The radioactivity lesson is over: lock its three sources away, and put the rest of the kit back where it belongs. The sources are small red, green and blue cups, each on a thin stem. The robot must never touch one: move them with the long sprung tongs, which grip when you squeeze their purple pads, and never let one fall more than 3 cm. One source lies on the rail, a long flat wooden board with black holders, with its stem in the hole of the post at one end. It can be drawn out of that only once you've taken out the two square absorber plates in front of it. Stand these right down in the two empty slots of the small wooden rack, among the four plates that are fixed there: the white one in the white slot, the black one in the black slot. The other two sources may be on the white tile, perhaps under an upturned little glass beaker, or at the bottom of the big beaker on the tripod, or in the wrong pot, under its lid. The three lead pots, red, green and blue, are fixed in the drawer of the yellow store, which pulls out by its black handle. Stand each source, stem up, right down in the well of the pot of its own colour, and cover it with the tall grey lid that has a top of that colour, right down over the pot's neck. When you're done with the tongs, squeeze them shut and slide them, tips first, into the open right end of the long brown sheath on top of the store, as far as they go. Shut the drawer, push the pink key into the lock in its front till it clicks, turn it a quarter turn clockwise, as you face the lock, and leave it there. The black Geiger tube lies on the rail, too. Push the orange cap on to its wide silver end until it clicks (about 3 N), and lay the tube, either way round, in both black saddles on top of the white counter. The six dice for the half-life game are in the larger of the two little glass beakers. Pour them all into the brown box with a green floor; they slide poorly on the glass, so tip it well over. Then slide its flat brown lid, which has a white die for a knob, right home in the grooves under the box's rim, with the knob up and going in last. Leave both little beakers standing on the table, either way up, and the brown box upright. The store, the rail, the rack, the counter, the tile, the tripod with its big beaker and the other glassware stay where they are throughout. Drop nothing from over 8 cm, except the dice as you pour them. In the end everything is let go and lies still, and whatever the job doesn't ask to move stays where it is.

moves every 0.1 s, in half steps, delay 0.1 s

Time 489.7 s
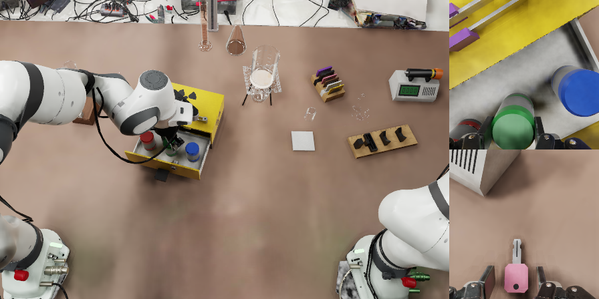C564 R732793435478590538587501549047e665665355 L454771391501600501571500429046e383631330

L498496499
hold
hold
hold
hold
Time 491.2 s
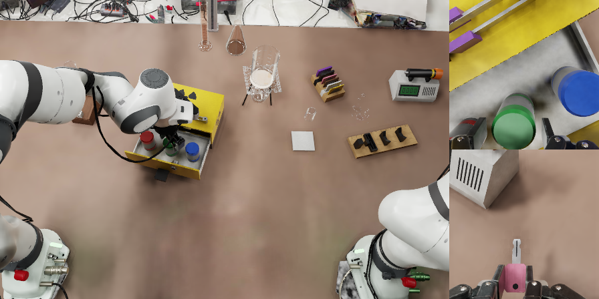C564 R733783436479589539586498551025e664661353 L454769391500600500571500430062e382631330

R490484489496504502490 L481422464508470495500
R492494487496504502490 L473442449509460494494
R493498488494504501490 L465460437510456492494
R493498488494504501490 L470476447509470494495
R494498491 L474480452510472492500
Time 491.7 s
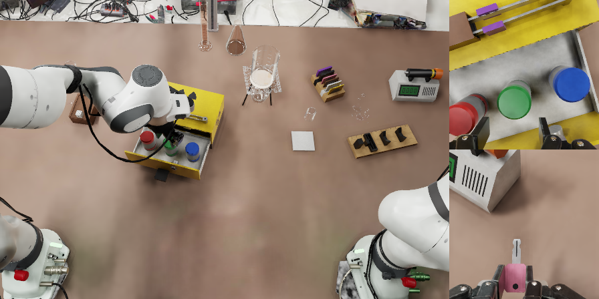C564 R733780436478589539586499551025e663658352 L453758387501600505584502446056e374626323

R494496494 L478482457508474491500
R496496495 L480482461508472491500
R498496496 L485484469507480493500
L486484470506484494495
L489484474506486494495
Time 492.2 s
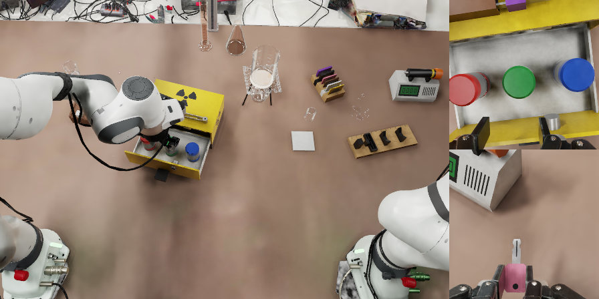C564 R732780435479590538587500549025e662658352 L449757381502600509592502461055e369624317

L490484472507486493495
L490484472507484493500
L488484471505484492500
L489484474505486492500
L490486479504492493500
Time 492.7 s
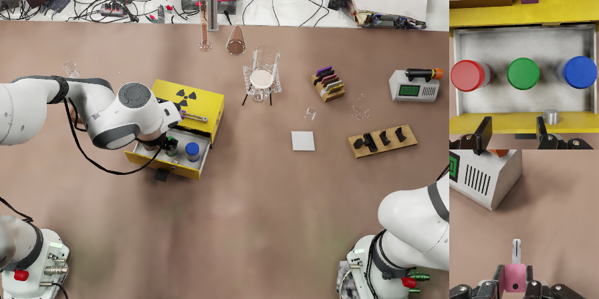C564 R732779434479590538587500549025e662657352 L448756378502599511596502471051e367624315

L492488483503496495500
L494490487
L498490489
L498492489
L498490489
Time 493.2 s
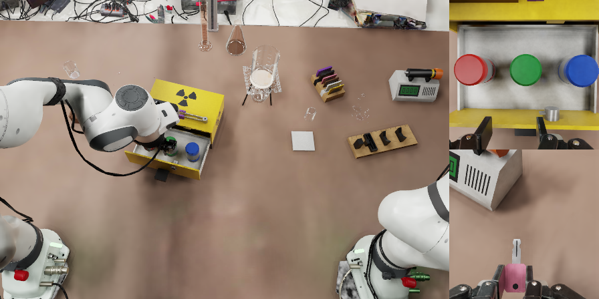C564 R732779434479590538587500549025e662657352 L447755377502599512596501474051e365623313

L497492491
L495492492
L498494496
hold
hold
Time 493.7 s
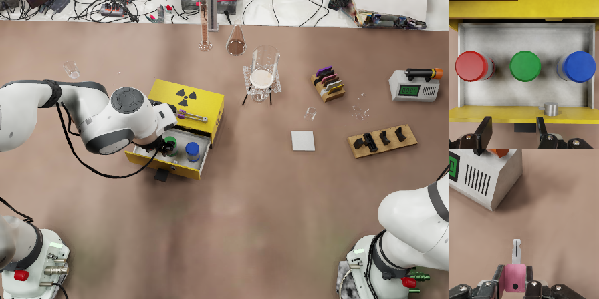C564 R732779434479590538587500549025e662657352 L447754375504599513596500473051e363623311

L501504503
L501504503
L501504503
L503504502
L503504502
L503504502
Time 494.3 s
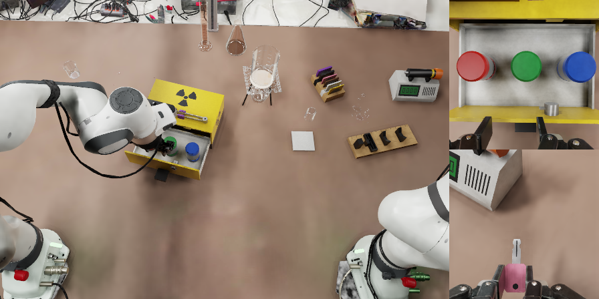C564 R732779434479590538587500549025e662657352 L447753376504599513596500474051e363623311

L503504502
L503504502
L504504500
L504504500
L504504500
L503502502
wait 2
L503498502
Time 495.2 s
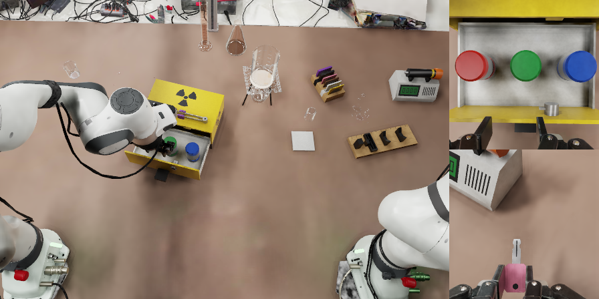C564 R732779434479590538587500549025e662657352 L447754375504599513596500473051e363623312

hold
hold
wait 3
R487476501497502498490 L493504488
R474448500493504496490 L489508476
R460422500489506495490 L482510465
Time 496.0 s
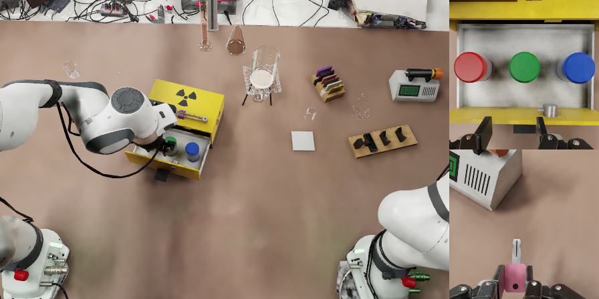C564 R732779435479590537587500549025e661657352 L447754376504599513596500473051e364623312

R462426497491506496490 L484510466
R445424486489510495490 L482510462
R430430476486512496490 L480508461
R418430468484514495490 L478510457
R432444473489512495490 L479504463
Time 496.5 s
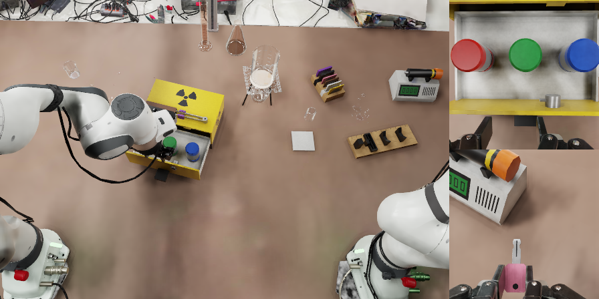C564 R726768437483593531588500547025e654651351 L446757372503599512596501473051e364623312

R423452472489512495490 L481506466
R416460467487514494490 L482510472
R404464464484516495490 L481516474
R421470468491512496490 L484512477
R415472469491512496490 L485516483
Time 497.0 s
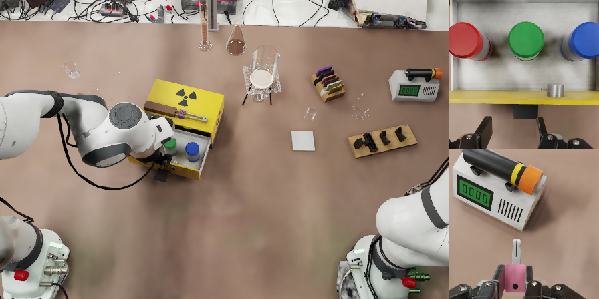C564 R713761437488596524591501542025e644642348 L444761368503599511596500473051e364623311

R412476467491514496490 L488520490
R403478466488516497490 L490526493
R420480469492514497490 L492524495
R415480469492514497490 L492530497
R415478466491514496490 L493532500
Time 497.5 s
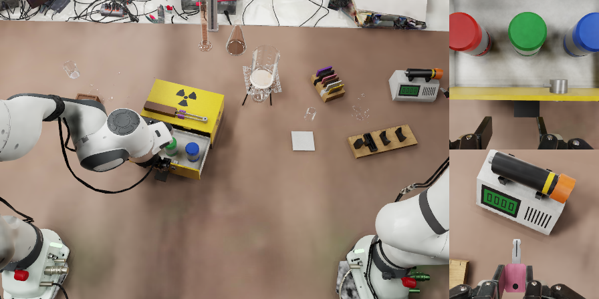C564 R699759436492598517593501536025e636637344 L444764366504599512596499473051e365623312

R403478466488516497490 L493536503
R421480470494512498490 L493528500
R417480470494512498490 L494522506
R415480466494514498490 L498516511
R406480465492516497490 L501514517
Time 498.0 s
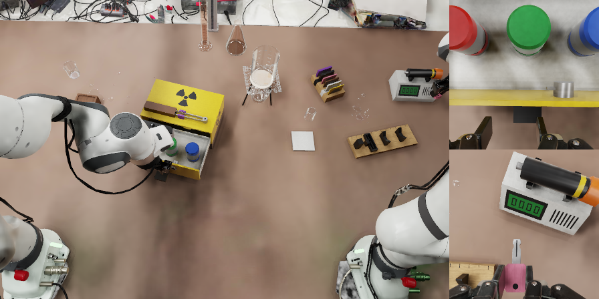C564 R685757435496599511595501530025e630633340 L444769367504599512596500473051e369624315

R422482469496512500490 L501508517
R417482470496512500490 L504506519
R415482466496512500490 L505504522
R404482464493514500490 L507502526
R422484466496510502490 L505502522
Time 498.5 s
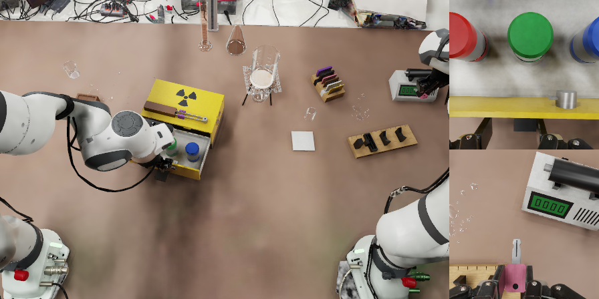C564 R671755434499600506597499523025e626631336 L444770369504599512597500474051e371625317

R416484464496510502490 L504502527
R414484461496512502490 L504500534
R402484460494514501490 L508500543
R417486463495510504490 L505498539
R412486462497510505490 L506498542
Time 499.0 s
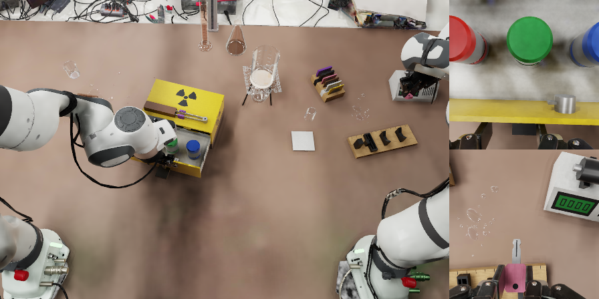C564 R657754432502600503598498518025e623629332 L445771373504599512597499475051e372625319

R412486460497510505490 L506498542
R401486457496512502490 L507498545
R419486459496508502490 L504498538
R415486459498508503490 L504498538
R413486458498510503490 L504498541
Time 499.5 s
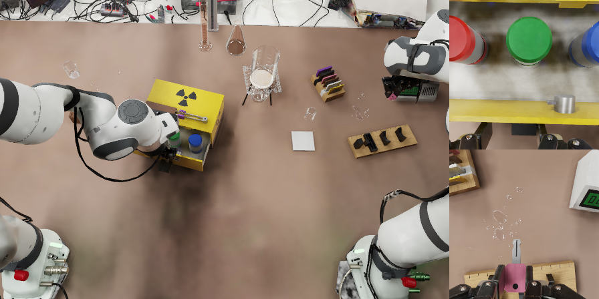C564 R643754431502600501599498513025e621627328 L447771379504599513597499475051e374626322

R404488457498512503490 L505498544
R422488459498508503490 L503498535
R417488458498508503490 L504498538
R417488456498508503490 L504498538
R405488455498510503490 L505498544
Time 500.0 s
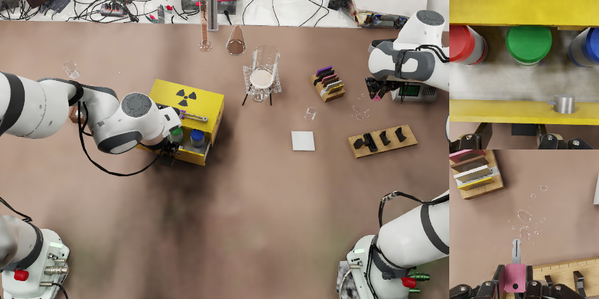C564 R628753429502600501600498509025e619626325 L449771384504599513597499475051e376627325

R425488458498508503490 L503498535
R423488457498508503490 L504498538
R423488457498510503490 L504498538
R412488455499510502490 L505498544
R429490459499508502490 L503498535
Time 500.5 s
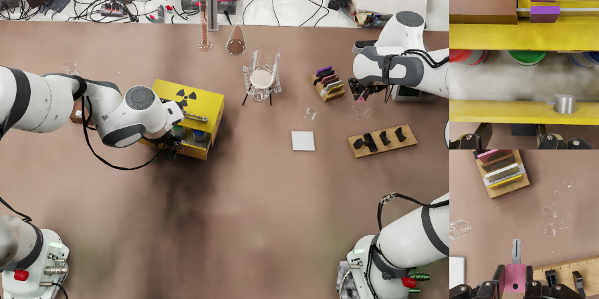C564 R614753427501600500600499504025e617625323 L450771389504599513597499474051e378629327

R426490457499508502490 L502498537
R424490455501510503490 L504498538
R413488453501510503490 L504498541
R432488458501508503490 L503498533
R430488457502508501490 L503498533
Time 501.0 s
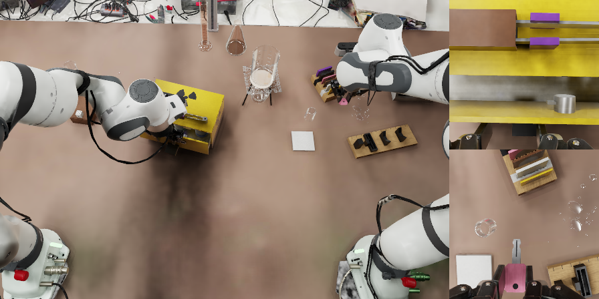C564 R599752424501600500600499500025e615625322 L452771395504599514597500474051e380630330

R429490459502510501490 L504498534
R417490456502510501490 L505498537
R435492460502508501490 L502498530
R433492459504508500490 L501498527
R431490460504508500490 L502498523
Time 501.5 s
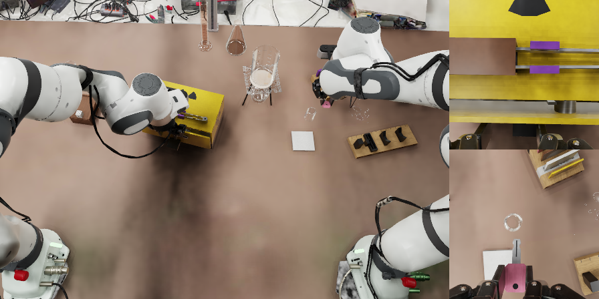C564 R584752421501600501600499496025e613625321 L453771400504599514596500474051e381632333

R420490458506510502490 L500496522
R438490460506508502490 L501496517
R435492460506508502490 L501496517
R433492459507508500490 L501496517
R424492455509510501490 L501496520
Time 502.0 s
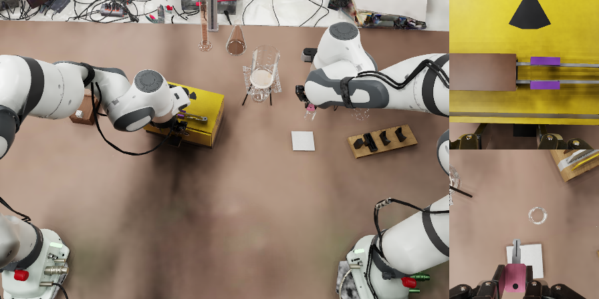C564 R571751417502600504600499492025e611625320 L453771403503599514596500474051e382632334

R442492460507508500490 L501496517
R439494458509508501490 L501496517
R438494460509508501490 L503496521
R426496457512510500490 L504496527
R444496461507508500490 L504496527
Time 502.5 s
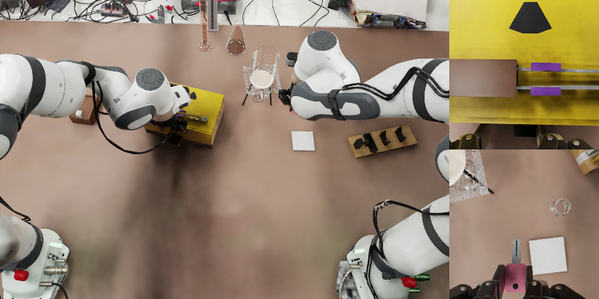C564 R557751413503600509599499488025e608625319 L454771404503599514596501474051e382633335

R441498459509508501490 L504494527
R437500461510508499490 L506494528
R426500459513508499490 L506494528
R442502465507506500490 L506494528
R437504464509508501490 L506494528
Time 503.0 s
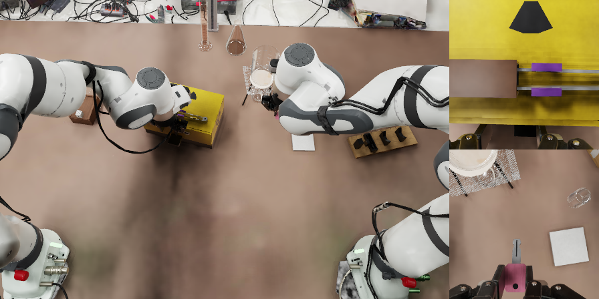C564 R543750407504599515599498484025e606625317 L453771404502599513596501474051e383633335

R434504469510508499490 L506494528
R421506468513510499490 L506494528
R435506472510508499490 L506494528
R430508471510508499490 L506494528
R430506471511508498490 L506494528
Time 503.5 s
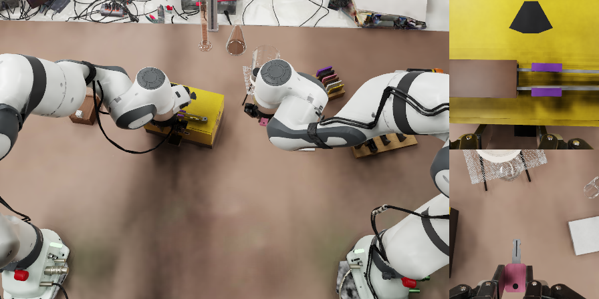C564 R531749401505597522598499480025e603626317 L453771404502599513596501474051e383633335

R426506471511508498490 L506494528
R439506472508508498490 L506494528
R447506475507508497490 L506494528
R458504480506508494490 L506494528
R463502483506506494490 L506494528
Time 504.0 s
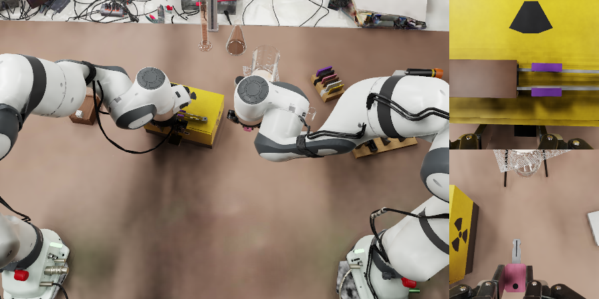C564 R518750397506596528597501478025e598627318 L453771404502599513596501474051e383633335

R466502483505506496490 L506494528
R472504484505506496490 L506494528
R481504485502506497490 L506494528
R484504487502506497490 L506494528
R486502489502504497490 L506494528
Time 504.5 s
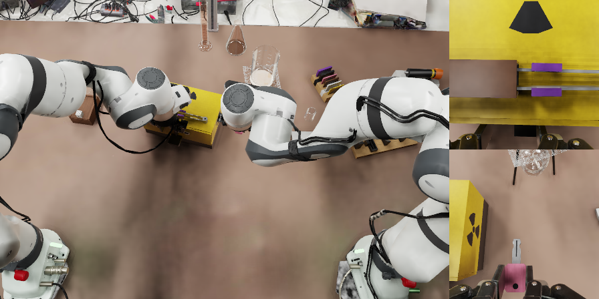C564 R512750395507595531597501476025e595628320 L453771404502599513596501474051e383633335

R488502490503504495490 L506494528
R487502487503504495490 L506494528
R493504488502504497490 L506494528
R497504491 L506494528
R503504492 L506494528
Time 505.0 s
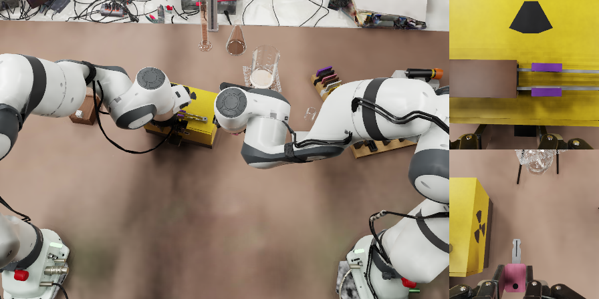C564 R508750394507594533597501475025e594629320 L453771404502599513596501474051e383633335

R506502494 L506494528
R506502494 L506494528
R506502494 L506494528
R504502493 L506494528
R503502495 L506494528
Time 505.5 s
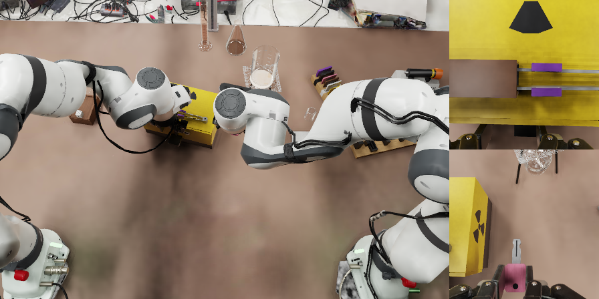C564 R509750393508594533597501474025e593629320 L453771404502599513596501474051e383633335

L506494528
L506494528
L506494528
L506494528
L496486500
L487478472502498497500
L476470449
L450454444505484496500
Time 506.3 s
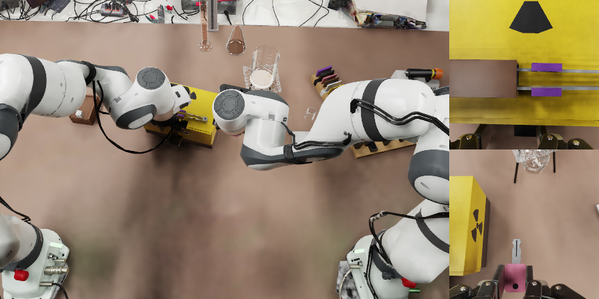C564 R509750393509594533596500474025e593629320 L453771403502599513596501474051e382633334

L427440448509472497500
L423440460511472498500
R479504477504500498490 L417438477513470499500
R461508453508500498490 L416442486512470500500
R451510440508500498490 L418448490512470500500
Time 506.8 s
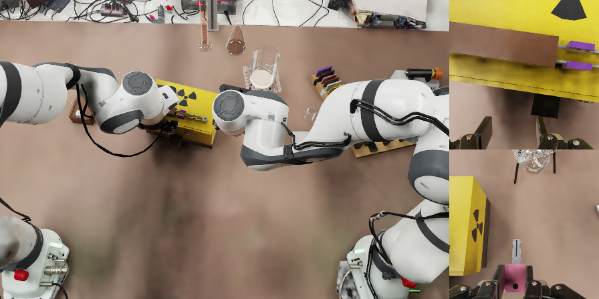C564 R508750392509594534597500474025e593629320 L445765399501599517599501489051e375628327

R441514429509500497490 L416448493511468502500
R439512429509500497490 L413448494511466502500
R440512438509502497490 L415450495511466502500
R431516445508502498490 L412448496512466503500
R423518453508502498490 L410448496512466503500
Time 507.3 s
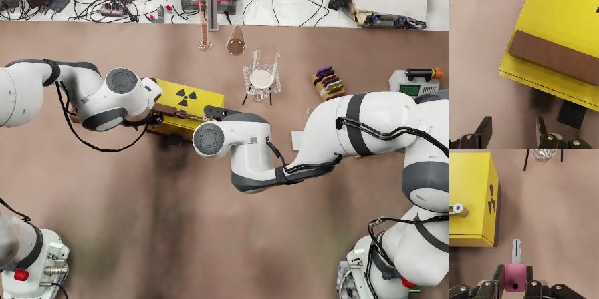C564 R498752379511591540597500474025e587631318 L433758400496598522599501510051e367624320

R422520462507500497490 L414450497512468503500
R414524478 L414448497513466501500
R407526492504500498490 L411448497513466501500
R410526503 L415452495513468501500
R406528516 L414450497512466503500
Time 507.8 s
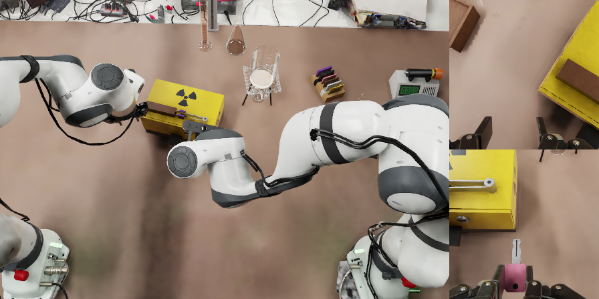C564 R484755373511589545597500475025e578637320 L421751402490596526595501531051e360623313

R405530524 L412450496512466503500
R409528529 L417452496512468503500
R419532536 L438464493511478502500
R432534539 L457476489508488503500
R444532538 L471486486506494502500
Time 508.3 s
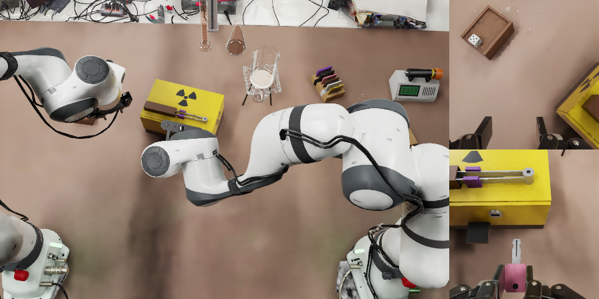C564 R469761377512588545596501473025e566647324 L410744404485595528587500548051e355622307

R455526533 L478490486505498503500
R470522528 L480492487505498503500
R482518524 L482490488505498503500
R491516521 L483490489
R497514519 L489490491
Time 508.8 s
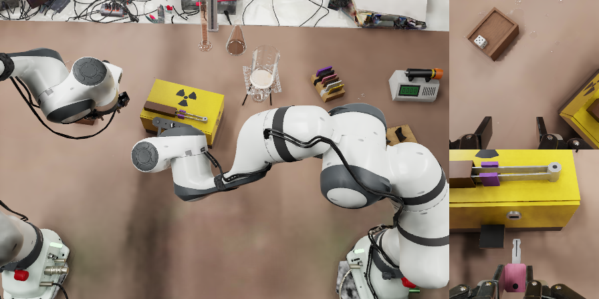C564 R463766382512588545596501472025e560654327 L408744403484595528587500550051e354622305

R496512517 L493492493
R496512517 L497496498
R495514516
R496512514 L502504504
R493508510 L505506503
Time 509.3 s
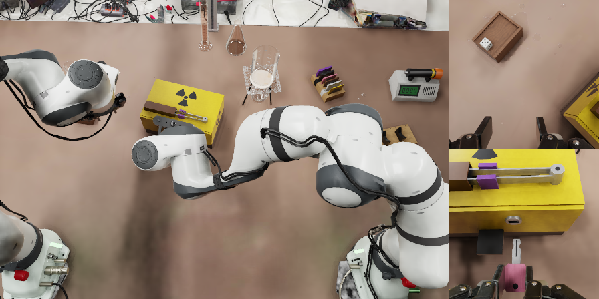C564 R464768384513588546596500472025e559656328 L407742402483594530586499550051e352622302

R493504507 L505506503
R492502505 L505506503
R492502505 L505506503
R492502505 L505506503
R493502503 L505506503
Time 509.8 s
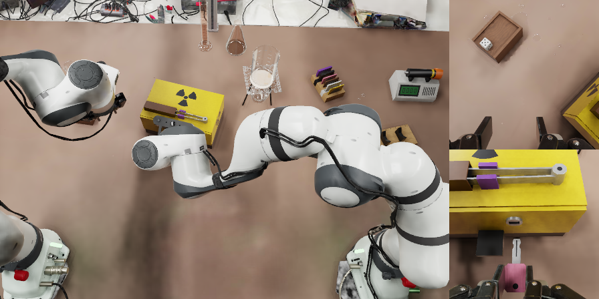C564 R463769385513588546596500473025e559657328 L407742402483594530586499550051e352622302

R496502502 L504504505
L504502505
L504500505
L504498505
R500500496 L504498505
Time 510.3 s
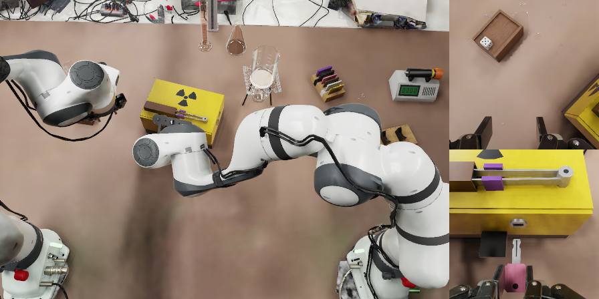C564 R463769386512588545597500474025e559657329 L407743402483594529586500550051e353622302

R499500494 L502498504
R500500496
R500500496
hold
hold
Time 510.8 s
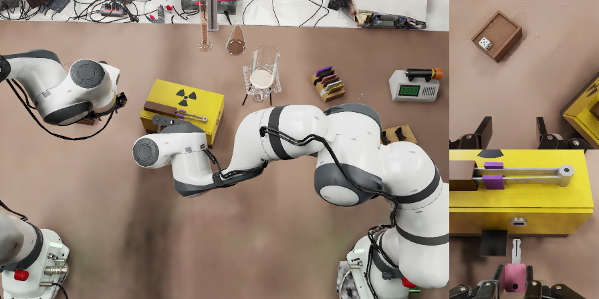C564 R463769386512588545597500474025e559657329 L407743403483594529586500550051e353622303

hold
R504504505
R505506510
R506508516
R505506515
R502504516
R502502516
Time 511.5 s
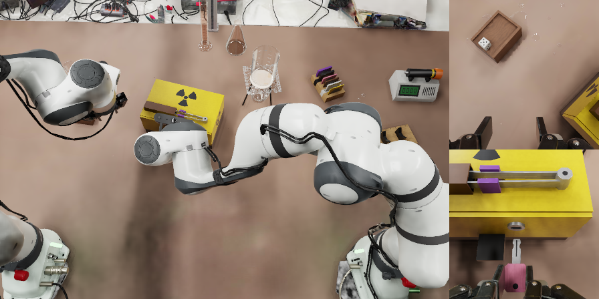C564 R464770388512589545596500474025e559657330 L407743403483594530586500550051e353622303

R501502517
R500502512
R499502509
R497502505
R498502503
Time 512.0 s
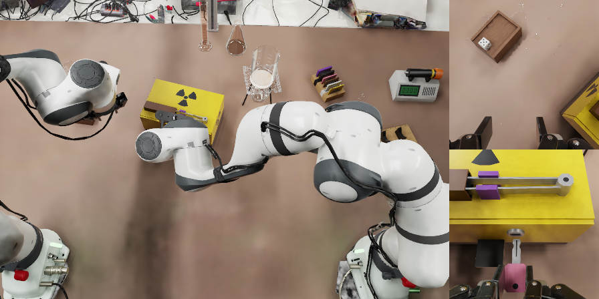C564 R464770390512589544596500474025e559657330 L407743403483594530586500550051e353622303

hold
hold
hold
R501498506
R502498511
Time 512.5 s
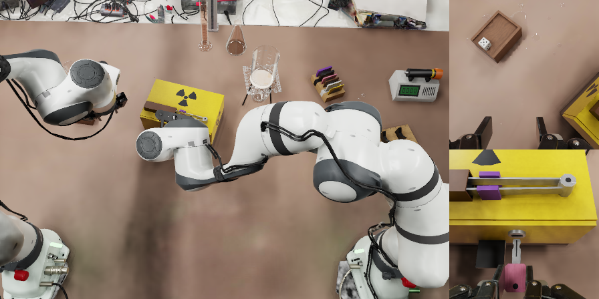C564 R464770390512589544597500474025e559658331 L407743403483594530586500550051e353622303

R502498511
R504498512
R503500514
R504500512
R502502508
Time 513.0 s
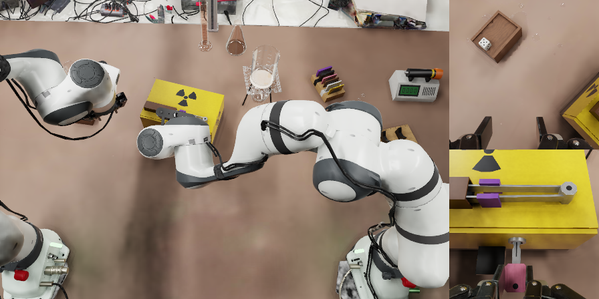C564 R465770392512589545597500474025e559658331 L407743403483594530586500551051e353622303

R502502504
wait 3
R503502509
R505502515
R506502520
R505502518
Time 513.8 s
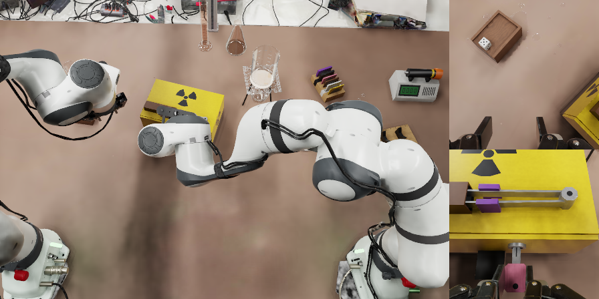C564 R465770394512589545597500474025e559658331 L407743403483594529586500550051e353622303

R505502518
R506502520
R506502523
R506502523
R504502517
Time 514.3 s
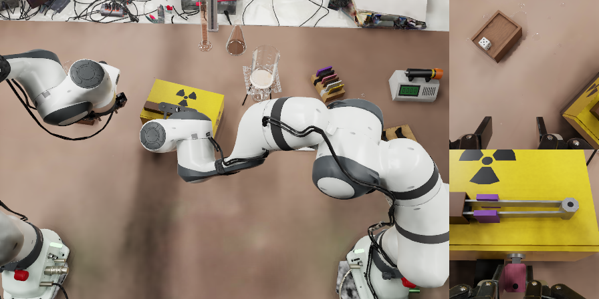C564 R466770397512589544597500474025e560658332 L407743403483594529586500550051e353622303

R504502517
R504502517
R504502517
R504502517
R504502517
R504502517
R504502517
R502502508503502499521
R499502502503502499521
R501502503503502499521
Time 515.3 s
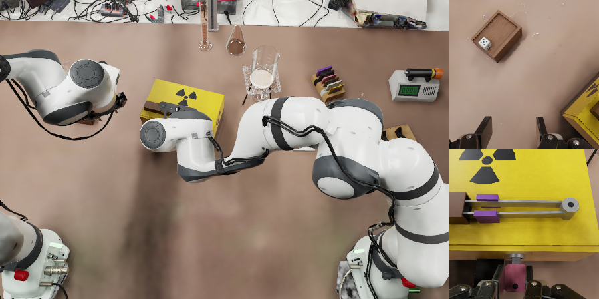C564 R466770397512589544597500474029e560658332 L407743403483594529586500550051e353622303

R500502500503502499513
R494482477
R488462456
R495442435500500500500
R510426418497502501500
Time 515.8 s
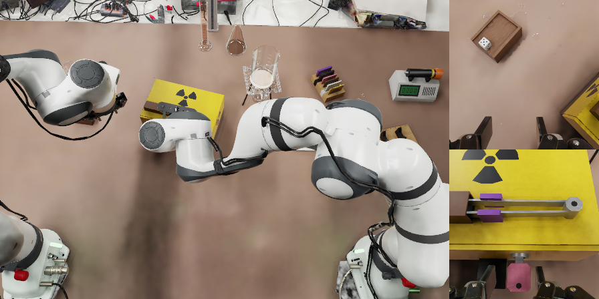C564 R464769396511589544597500474046e560658332 L407743403483594529586500550051e353622303

R523428427
R557430437494504498500 L523506494504510500500
R585436446491504499500 L544512488511518502500
R606440447487502499500 L561520483513524501500
R590452456490500501500 L551518480511518502500
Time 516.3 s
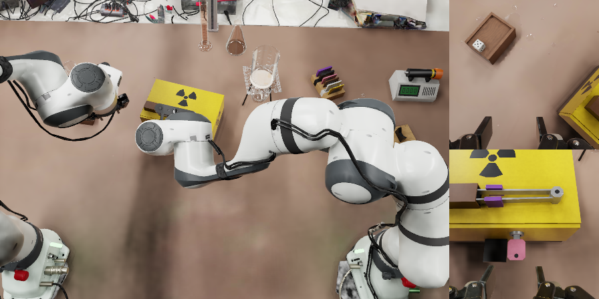C564 R466760387510591541596501474046e564651328 L410743403485593533589498545051e353622303

R593452456489500502500 L556522479511516502500
R597454453489500502500 L560522481512518503500
R605452449486498503500 L570526481513520501500
R588458457489498502500 L556522484509514501500
R594456461489498502500 L558524485510514499500
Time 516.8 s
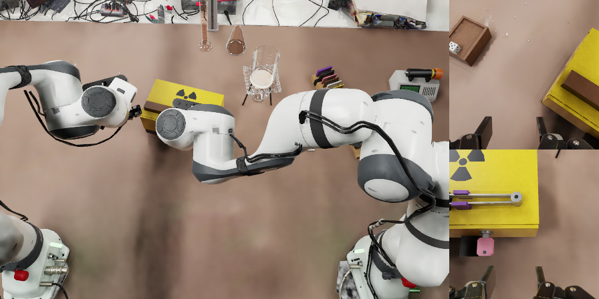C564 R478752383509594533596500473046e575640325 L420746399489590543595497531051e356622303

R599458464489498502500 L559524486512518500500
R608456465489498502500 L569526485514520500500
R592464469492498502500 L554522487509514501500
R597466475494496501500 L556524487509514501500
R601468480494496501500 L562522493512516500500
